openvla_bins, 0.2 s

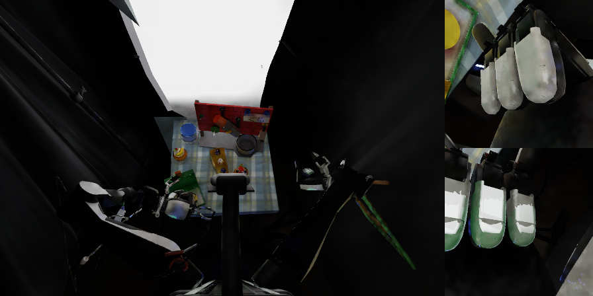R 358 50 1023, 7 -65 76, 71 -50 -49, 60, tips 47 121 71, 59 41 84, 27 85 -5, 45 78 -12, 57 81 -32. L -146 219 1039, 17 17 97, 85 48 -23, 57, tips 35 -115 75, 39 -35 83, 18 -76 6, 34 -76 -8, 48 -75 -21. Camera 1076, -1 -47 -88

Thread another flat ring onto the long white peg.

128 128 128 128 128 128 168 128 128 128 128 128 128 128 128 128 128 128 128 128 128 128 128 128 128 129 129 128 170 128 128 128 128 128 128 128 128 128 128 128 128 128 128 128
